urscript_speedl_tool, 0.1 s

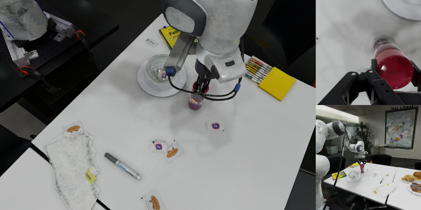R 138 548 332, 0 100 1, 42 -1 91, 50. Camera 653, 1 89 45, 100 -1 0

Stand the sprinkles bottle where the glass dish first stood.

speedl(in_tool([0.001, -0.003, 0.000, 0.00, 0.00, 0.00]), a=5)
rq_move(226)
